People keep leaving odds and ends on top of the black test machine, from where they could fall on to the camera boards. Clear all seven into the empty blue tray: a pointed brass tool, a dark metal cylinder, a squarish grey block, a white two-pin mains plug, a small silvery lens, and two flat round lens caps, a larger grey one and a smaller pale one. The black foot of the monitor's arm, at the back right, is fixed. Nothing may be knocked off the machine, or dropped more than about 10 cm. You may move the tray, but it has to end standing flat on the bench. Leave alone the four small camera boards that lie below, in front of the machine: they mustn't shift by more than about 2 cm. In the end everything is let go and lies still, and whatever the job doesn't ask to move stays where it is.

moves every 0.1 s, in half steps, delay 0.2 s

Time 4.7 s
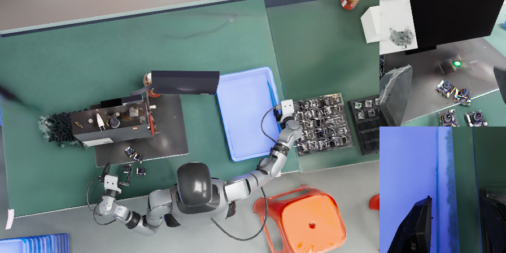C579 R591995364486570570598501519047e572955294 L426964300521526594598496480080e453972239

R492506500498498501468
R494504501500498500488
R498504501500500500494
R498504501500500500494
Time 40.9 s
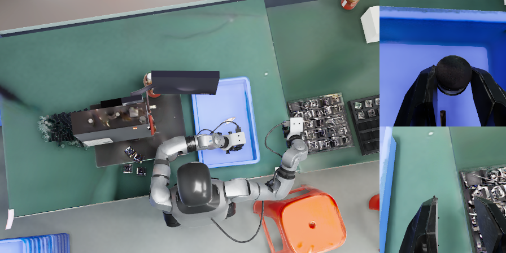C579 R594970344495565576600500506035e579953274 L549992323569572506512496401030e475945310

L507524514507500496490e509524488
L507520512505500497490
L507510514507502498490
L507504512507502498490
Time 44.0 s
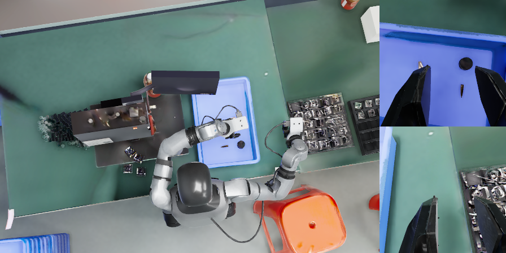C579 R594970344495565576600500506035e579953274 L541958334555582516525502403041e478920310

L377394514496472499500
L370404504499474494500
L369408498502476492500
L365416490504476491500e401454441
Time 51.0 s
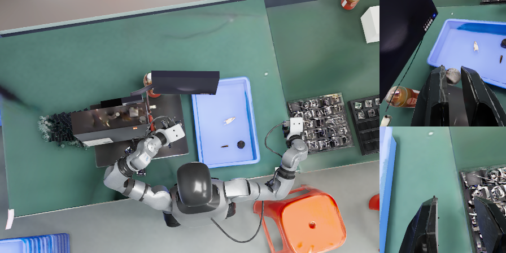C579 R594970344495565576600500506035e579953274 L489923331562556555544533417014e429910283

L582618483503514486490e511572564
L577614488503508486490
L574608501501498488490
L575618504492496492490
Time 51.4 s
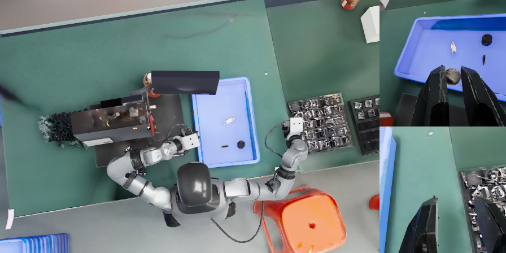C579 R594970344495565576600500506035e579953274 L504948326569557545534529411014e431921293

L580614519482492498490
L582612536477488503490e595586551
L579596548473486510490e603562543
L571580556470484515490
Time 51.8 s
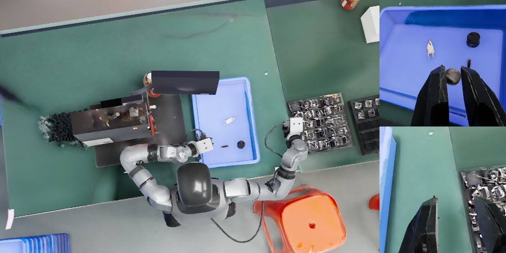C579 R594970344495565576600500506035e579953274 L519971324571559538534518408014e442936305

L559558555473488516490
L550544547472490514490
L535548541481490510490
L530554536488492505490
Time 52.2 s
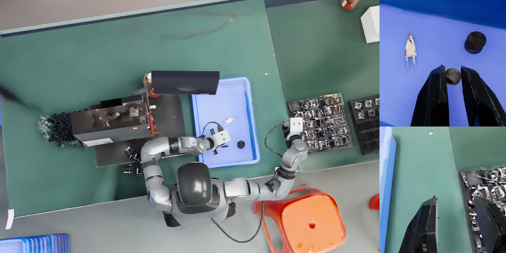C579 R594970344495565576600500506035e579953274 L532986330563572529537505407014e460944310

L524550528499496498490
L516542528505496495490
L512530519506498493490
L512522517506498491490
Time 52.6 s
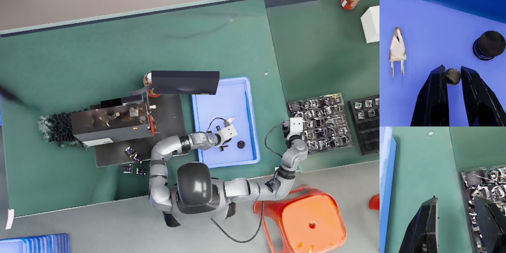C579 R594970344495565576600500506035e579953274 L537998333558577525540499408014e470947310

L511512515506500491490
L509506513506500493490
L510496511505500495490
L508490508503500495490e501508496
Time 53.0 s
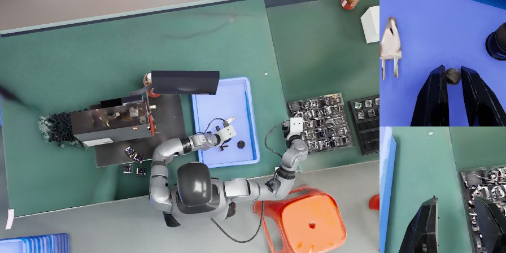C579 R594970344495565576600500506035e579953274 L538999334560576526541499409014e471951309

L506490508503500495514e499506498
L504488507503500497513
L505490505502500499510
L505490505
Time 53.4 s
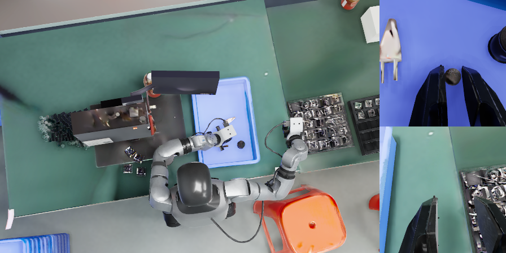C579 R594970344495565576600500506035e579953274 L538999335561575527541500409021e471952308

L505490505
L505490505
L503492503
L502496500
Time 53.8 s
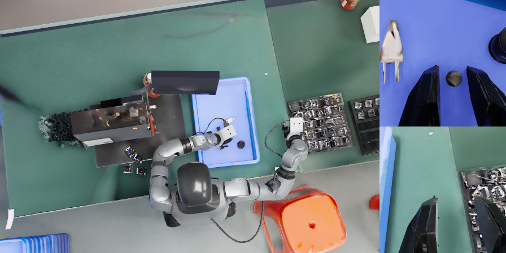C579 R594970344495565576600500506035e579953274 L538999335561575528541500409026e471952308

hold
hold
L500490500
L500482502500500502500
L497466497
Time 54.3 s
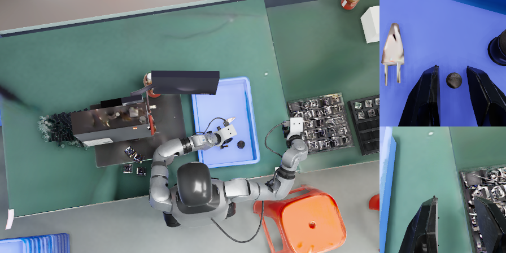C579 R594970344495565576600500506035e579953274 L539999335561574528541500409026e471951308

L488458497496500507500
L481440485
L469430482500500502500
L453434466510504494500
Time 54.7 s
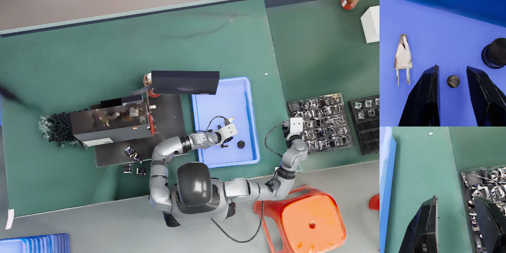C579 R594970344495565576600500506035e579953274 L538996335560575527540501408026e469948310

L442442457522506487500
L437432446529512480508e398514471
L433418443534512479508e396506461
L431386455539516483515
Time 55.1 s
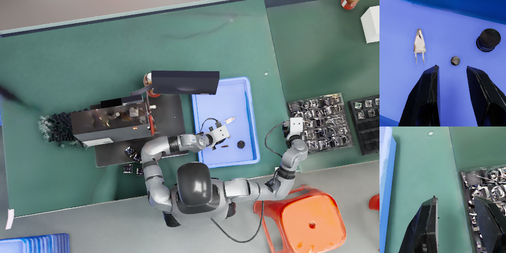C579 R594970344495565576600500506035e579953274 L528986331563571532540506409028e456944309

L425366462540518489511
L431354477530516497509
L448350486520514503500
L456356504506506508500e481410477
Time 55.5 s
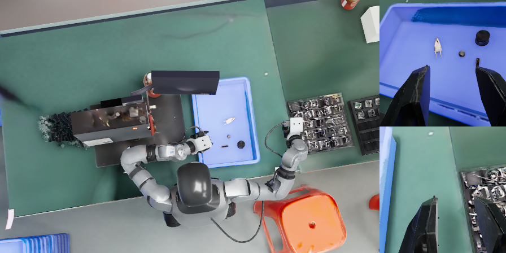C579 R594970344495565576600500506035e579953274 L514966326570557543535525410044e439938302

L455366516498498508500e498420483
L442370529488486505500
L426370536487478503500
L402382532481466495500
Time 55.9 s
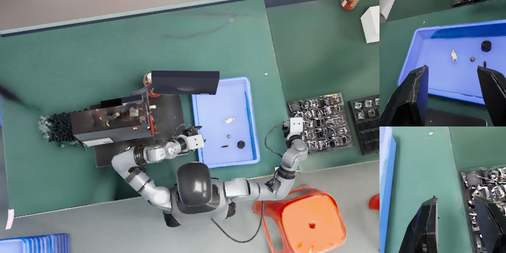C579 R594970344495565576600500506035e579953274 L506939327570556544529535411047e434921297

L381392533478456491500
L357410530476446482500
L344424526476438478500
L331444527475432476500
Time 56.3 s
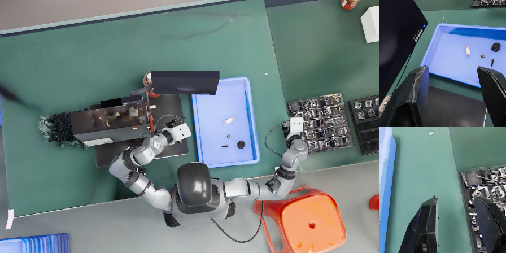C579 R594970344495565576600500506035e579953274 L490917331562558552545528415047e433909290

L326458530475430476500
L336480543477434476500
L346498550478438478500
L382508546481452483500
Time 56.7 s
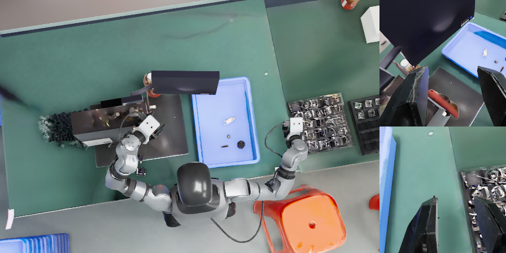C579 R594970344495565576600500506035e579953274 L464903333549555567575512435047e431904279

L411508538486462489500
L451512525491478496500
L472512514494488499500
L486510505496494499500
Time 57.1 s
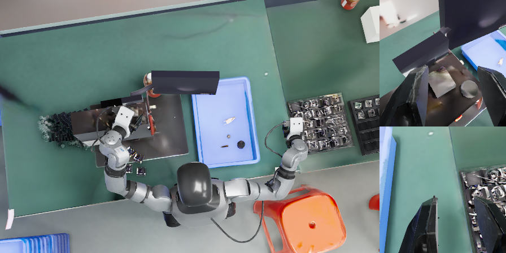C579 R594970344495565576600500506035e579953274 L447901340537556574589500455047e432902278

L488510505496496499500
L488510505496494499500
L488510505496494499500
L491508504
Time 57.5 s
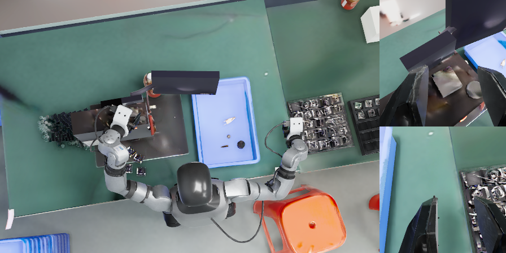C579 R594970344495565576600500506035e579953274 L446902340536556574590500456047e432902278

L493506502
L496504501
hold
hold
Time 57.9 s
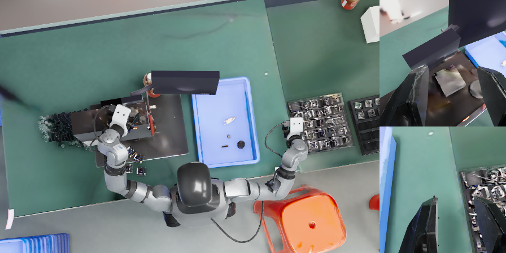C579 R594970344495565576600500506035e579953274 L445903341535557574591499458047e432902278

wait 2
L501506502500492502500
L502510507498484501500
L511522505496482501500
L518534502494486501500
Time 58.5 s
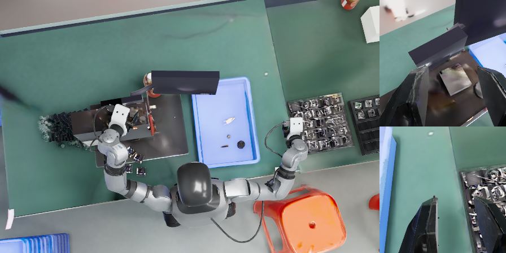C579 R594970344495565576600500506035e579953274 L443904341530558576593500463047e432902278

L515540499492492498500
L513534497495500497500
L513526497
L513518499498506500500
